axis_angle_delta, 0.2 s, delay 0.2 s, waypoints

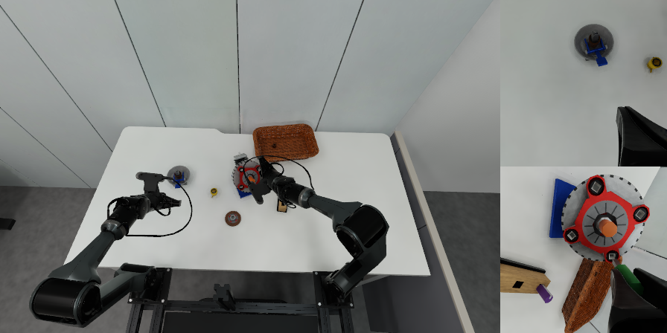R 377 -72 171, 66 26 -71, 54 48 69, 18. L 260 287 173, 50 -4 -86, -8 -100 -1, 0. Camera -117 -13 1014, 52 -1 -85, 2 -100 2

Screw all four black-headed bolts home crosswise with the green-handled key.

right position: 0.3 0.1 -0.5; rotation: 0.48 0.00 -0.88 0.1; gripper: 0.0
left position: 0.0 0.0 0.0; rotation: 0.97 0.16 -0.20 0.8
